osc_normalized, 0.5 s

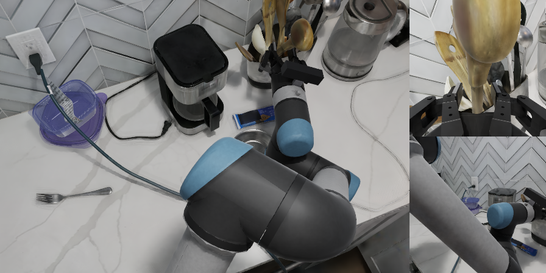R 670 -472 206, 91 -37 -18, -41 -86 -31, 42. Camera 119 -49 1025, 43 -16 -89, -36 -93 0

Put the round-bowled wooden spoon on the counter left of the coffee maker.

[-0.025, -0.004, 0.053, 0.000, 0.000, 0.000, 1.00]
